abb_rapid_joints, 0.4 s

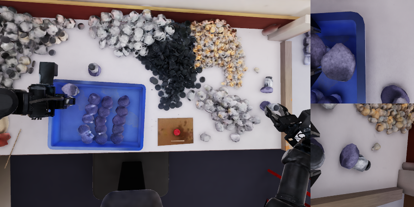R joints 16 -44 -24 -49 -15 2 50, 283 -671 51, 67 12 -73, 17 -99 0, 53. L joints -42 61 -75 -99 125 46 55, 314 275 72, 0 0 -100, -5 -100 0, 58. Camera 322 -5 854, -2 -12 -99, 0 -99 12
T_ROB_R: MoveAbsJ [15.8,-44.1,-24.1,-49.3,-15.3,1.9,50.0], vmax, fine, tool0;
T_ROB_R: g_MoveTo 52.9;
T_ROB_L: MoveAbsJ [-42.1,60.8,-75.0,-99.0,125.2,45.7,54.9], vmax, fine, tool0;
T_ROB_L: g_MoveTo 57.9;

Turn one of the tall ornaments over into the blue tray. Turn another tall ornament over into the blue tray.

T_ROB_R: g_MoveTo 28.1;
T_ROB_L: MoveAbsJ [-42.2,60.5,-75.2,-98.9,124.8,46.1,54.7], vmax, fine, tool0;
T_ROB_L: g_MoveTo 70.8;
